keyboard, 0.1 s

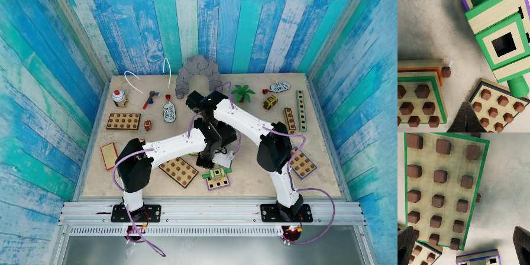R 28 819 459, 1 99 11, 100 -1 0, 81. L 11 842 339, -4 100 7, -25 5 -97, 0. Camera 943, -2 87 49, 100 2 0

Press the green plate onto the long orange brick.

L> d2 r2 s1 e1
